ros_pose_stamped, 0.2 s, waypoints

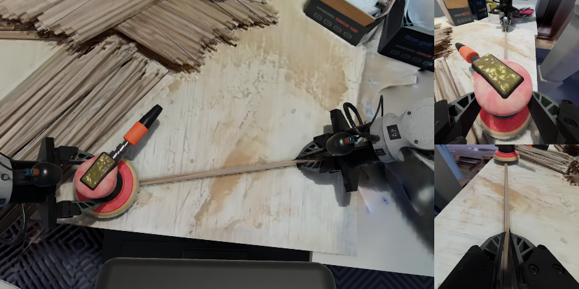R 257 -156 10, -11 70 -71, 99 16 0, 11. L 203 204 58, 11 -73 -67, -99 -16 1, 64. Camera 110 -3 815, 21 1 -98, 3 -100 0
right_pose: {position: {x: 0.2565, y: -0.1556, z: 0.0101}, orientation: {x: -0.600, y: -0.702, z: -0.248, w: 0.293}}
right_gripper: {position: 0.0109}
left_pose: {position: {x: 0.2025, y: 0.2041, z: 0.0582}, orientation: {x: 0.697, y: -0.591, z: 0.307, w: 0.267}}
left_gripper: {position: 0.0637}

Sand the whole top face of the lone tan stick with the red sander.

right_pose: {position: {x: 0.2567, y: -0.1556, z: 0.0108}, orientation: {x: -0.595, y: -0.707, z: -0.247, w: 0.293}}
right_gripper: {position: 0.0000}
left_pose: {position: {x: 0.2428, y: 0.1293, z: 0.0622}, orientation: {x: 0.727, y: -0.554, z: 0.321, w: 0.248}}
left_gripper: {position: 0.0228}
